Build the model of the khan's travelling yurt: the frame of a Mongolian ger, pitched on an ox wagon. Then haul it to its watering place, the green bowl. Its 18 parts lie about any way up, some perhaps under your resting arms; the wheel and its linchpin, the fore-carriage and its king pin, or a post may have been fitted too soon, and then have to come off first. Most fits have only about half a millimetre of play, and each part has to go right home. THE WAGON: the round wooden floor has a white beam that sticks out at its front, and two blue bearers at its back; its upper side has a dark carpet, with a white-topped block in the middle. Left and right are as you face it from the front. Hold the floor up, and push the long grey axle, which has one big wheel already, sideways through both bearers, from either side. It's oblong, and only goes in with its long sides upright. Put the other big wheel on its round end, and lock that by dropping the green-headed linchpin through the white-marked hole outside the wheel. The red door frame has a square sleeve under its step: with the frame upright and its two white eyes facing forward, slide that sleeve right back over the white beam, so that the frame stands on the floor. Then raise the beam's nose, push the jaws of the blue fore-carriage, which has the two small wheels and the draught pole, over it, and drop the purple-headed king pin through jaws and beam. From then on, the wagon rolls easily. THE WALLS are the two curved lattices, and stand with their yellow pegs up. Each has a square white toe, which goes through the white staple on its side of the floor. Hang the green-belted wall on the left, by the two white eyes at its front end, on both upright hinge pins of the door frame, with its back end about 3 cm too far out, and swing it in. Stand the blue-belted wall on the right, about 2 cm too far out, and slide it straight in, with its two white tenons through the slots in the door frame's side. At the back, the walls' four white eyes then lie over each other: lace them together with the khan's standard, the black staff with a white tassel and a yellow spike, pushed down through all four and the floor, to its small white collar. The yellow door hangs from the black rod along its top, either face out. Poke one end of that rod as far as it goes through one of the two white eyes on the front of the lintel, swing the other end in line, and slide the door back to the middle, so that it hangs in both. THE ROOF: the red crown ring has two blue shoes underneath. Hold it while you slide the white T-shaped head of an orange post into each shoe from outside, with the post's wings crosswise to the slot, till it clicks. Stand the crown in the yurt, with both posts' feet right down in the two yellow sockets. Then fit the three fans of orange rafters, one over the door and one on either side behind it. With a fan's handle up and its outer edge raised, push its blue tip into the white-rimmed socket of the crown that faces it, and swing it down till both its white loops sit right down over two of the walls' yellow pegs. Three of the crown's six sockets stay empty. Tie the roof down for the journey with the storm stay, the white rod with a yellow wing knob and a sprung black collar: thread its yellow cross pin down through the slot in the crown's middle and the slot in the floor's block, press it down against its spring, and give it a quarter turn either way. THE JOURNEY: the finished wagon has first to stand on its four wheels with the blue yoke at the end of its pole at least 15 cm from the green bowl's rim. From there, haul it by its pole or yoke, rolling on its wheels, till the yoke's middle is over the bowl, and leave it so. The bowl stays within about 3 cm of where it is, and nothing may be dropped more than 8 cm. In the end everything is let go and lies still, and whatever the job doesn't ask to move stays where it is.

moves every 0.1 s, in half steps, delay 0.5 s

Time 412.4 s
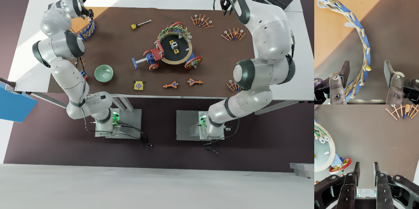C577 R600696432505600498600495498026e602648316 L367761487503596527600498498059e385665356

L502530504
L502538508
L502542516
L500534520
L498532524
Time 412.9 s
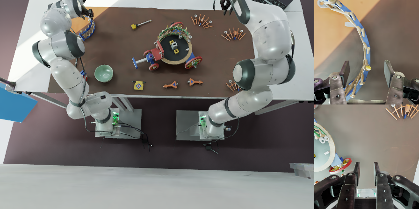C577 R600696432505600498600495498026e602648316 L368761486503597526600497498059e385665356

L498530524
L497528526
L497530526
L497530526
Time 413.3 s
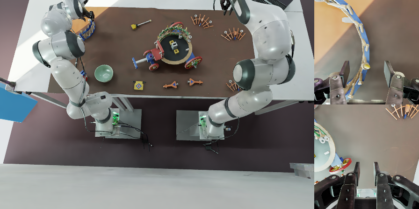C577 R600696432505600498600495498026e602648316 L368765485503597524600497498059e385666356

L497528528
L495522526
L495516526
L496512524
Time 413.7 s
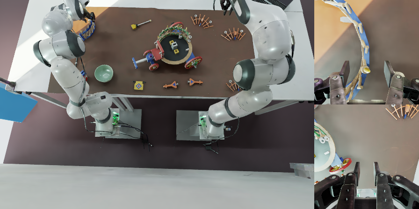C577 R600696432505600498600495498026e602648316 L368767485503597524600497498059e385667358

L496510524
L496510524
L496510524
L498510522
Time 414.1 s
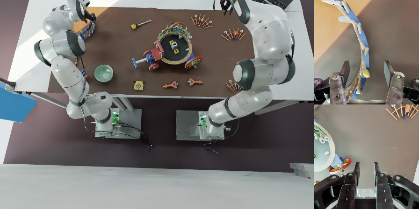C577 R600696432505600498600495498026e602648316 L368770486503597524600497498059e385668358

L498508518
L498502514
L498498510
L498496506
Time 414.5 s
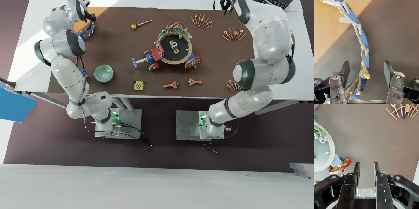C577 R600696432505600498600495498026e602648316 L368770487503597525600497498059e384668359

hold
hold
L502500494
L502500494
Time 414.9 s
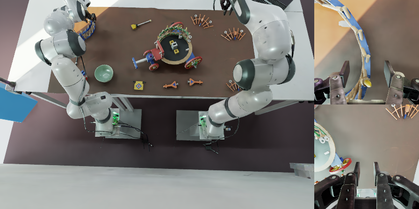C577 R600696432505600498600495498026e602648316 L368771489503596526600497498059e384669360

L502500494
L500500494
L500500494
L500500494
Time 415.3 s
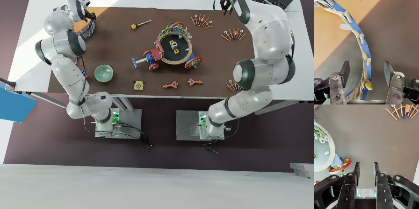C577 R600696432505600498600495498026e602648316 L368771489503596527600497498059e384670361

L500500494
L500500496500500500460
L500500496500500500460
L500500496500500500460
L500498496500500500460
L500498496500500500475
L502498496500500500484
L500500496500500500487
L500500496500500500487
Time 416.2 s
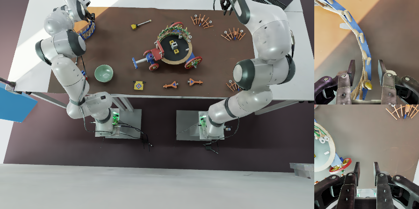C577 R600696432505600498600495498026e602648316 L368771489503596526600497498021e384670361

L502500496500500500487
hold
hold
hold
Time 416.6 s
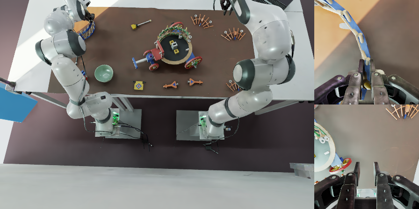C577 R600696432505600498600495498026e602648316 L368771489503596526600498498013e384670360

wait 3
L500454498
L500408500
L508370496
L514344496500502498490
L534348491502506498490
L554362485502510498490
L572396479502512496490
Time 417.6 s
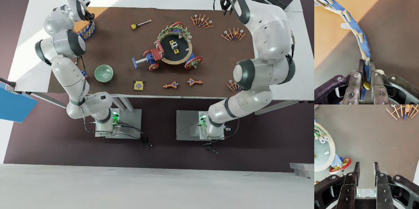C577 R600696432505600498600495498026e602648316 L368769488503596526600498498012e385668358

L583424474500514496490
L587442470500514494490
L565466475500512494490
L565468473502512494490
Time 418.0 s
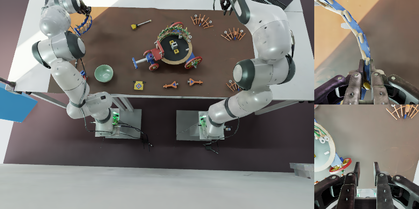C577 R600696432505600498600495498026e602648316 L372745485501597526600500495012e388661351

L569466469502512494490
L579460464502516494490
L567464471502514494490
L569462467502516496490
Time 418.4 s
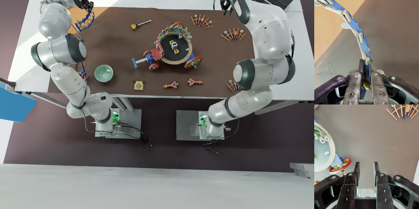C577 R600696432505600498600495498026e602648316 L382737481502597525600500490012e392657345

L573462465502516496490
L583460462502518494490
L567466469502516494490
L569464467502518494490
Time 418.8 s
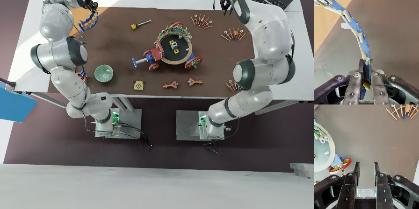C577 R600696432505600498600495498026e602648316 L391733476504597525599500486012e394654340

L573464465502518494490
L583462462502520494490
L569468471502518496490
L573468469502518496490
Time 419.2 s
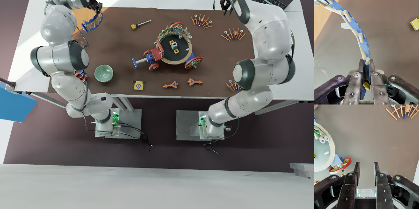C577 R600696432505600498600495498026e602648316 L400729471505597525598500481012e397652335

L575468467502520496490
L585466462502522494490
L569470471502518494490
L571470467502518494490
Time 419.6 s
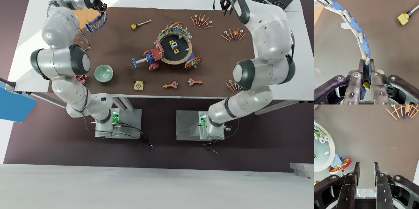C577 R600696432505600498600495498026e602648316 L410725465506597525597500475012e400650329

L575468465502520496490
L587468462502522496490
L573470469502518494490
L575470467502518494490
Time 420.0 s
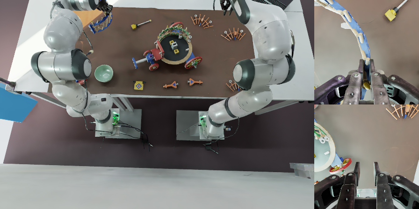C577 R600696432505600498600495498026e602648316 L420722460507597524595500470012e402649325

L577470466500518494490
L585468462500520494490
L571472471502518494490
L575470469502518494490
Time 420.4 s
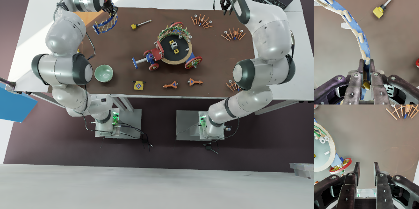C577 R600696432505600498600495498026e602648316 L431720454509597524593501463012e404648320

L579470466502520494490
L589470460500522494490
L573472469500518494490
L575472467502518496490
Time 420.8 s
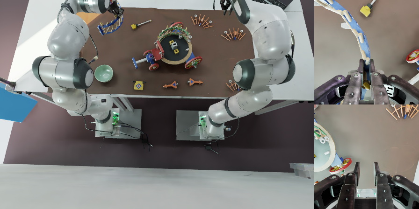C577 R600696432505600498600495497026e602648316 L439717449510597523591501458012e406647317

L579470466502518494490
L589468460500520494490
L575472467500516494490
L577470466500516494490
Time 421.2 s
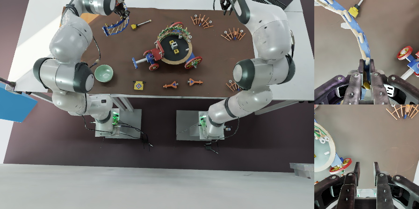C577 R600696432505600498600495497026e602648316 L449715444511597522588501452012e407647314

L581468466500516494490
L591468460500518494490
L577470470500514494490
L581466468500514492490
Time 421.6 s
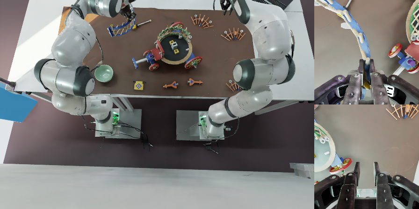C577 R600696432505600498600495497026e602648316 L459713438512597522584501446012e408647311

L585464468500514492490
L595462464498516492490
L581464472498514492490
L585462470498514492490
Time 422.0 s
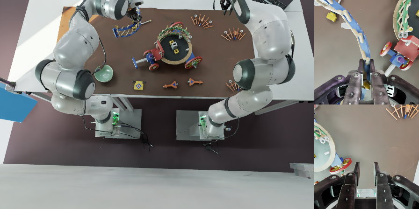C577 R600696432505600498600495497026e602648316 L468712433513597521580502441012e409647309

L589462470498514492490
L599460464498516494490
L585464474498514494490
L587464474496514494490
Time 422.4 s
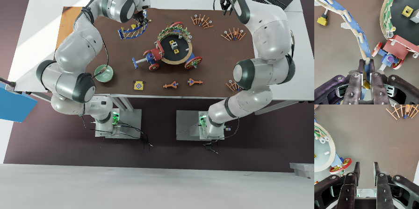C577 R600696432505600498600495497026e602648316 L479711426514597521576503435012e410647308

L589468476496516494490
L599468474496518494490
L586472484496514494490
L590474484496514494490
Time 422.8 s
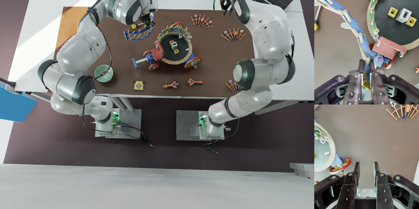C577 R600696432505600498600495497026e602648316 L489709420515597520572503431012e411647307

L592474482498516496490
L602474478498518496490
L586474486498514496490
L590476484496514496490
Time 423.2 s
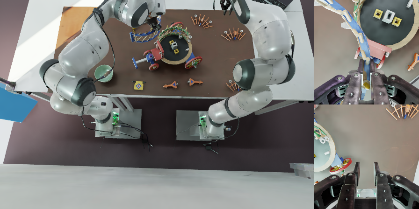C577 R600696432505600498600495497026e602648316 L498707414517597519568502427012e412647307

L592478482496516496490
L603478476496518496490
L588478486496514494490
L590480484496514494490
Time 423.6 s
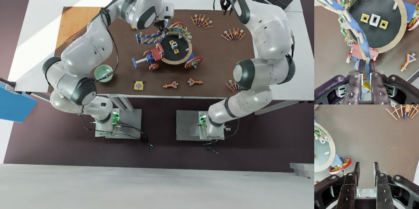C577 R600696432505600498600495497026e602648316 L508706409518597518564503423012e413647309

L592482482496516494490
L603484476496518494490
L586482484496514494490
L590490482494514494490
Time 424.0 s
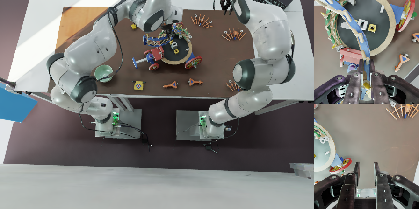C577 R600696432505600498600495497026e602648316 L518706403518597517559503419012e414648313

L590498482494514494490
L594502480494514494490
L592522482494514494490
L586536488494512494490
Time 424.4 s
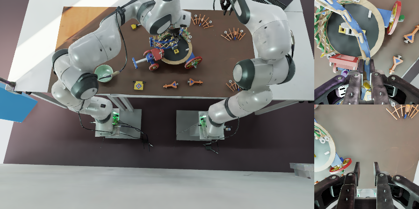C577 R600696432505600498600495497026e602648316 L529707397519597516553504415012e417649318

L576540496496510492490
L562538505496508490490
L548534511496504490490
L536530515498502492490
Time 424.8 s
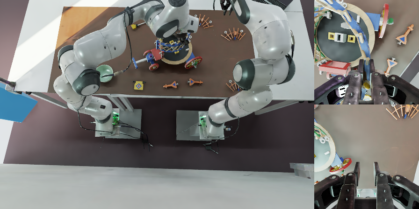C577 R600696432505600498600495497026e602648316 L537711393519597515548504413012e419651323

L530524515500502492490
L528518513500502492490
L526512511500502492490
L526508513500500492490
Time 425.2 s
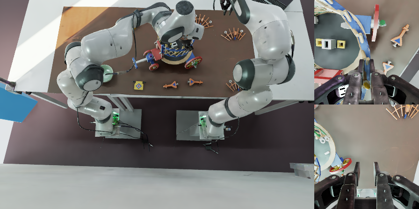C577 R600696432505600498600495497026e602648316 L543719390519597512545502411012e422652327

L526506515500500492490
L526506515500500492490
L528506515500502492490
L528502515500502492490
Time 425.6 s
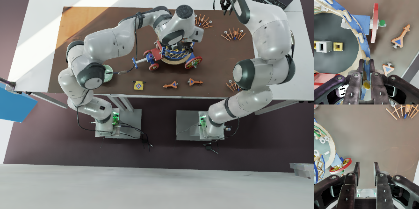C577 R600696432505600498600495497026e602648316 L543725390519597512544502410012e423653329

L528496517500500492490
L528492517500500490490
L526490517500500490490
L526488515500500492490
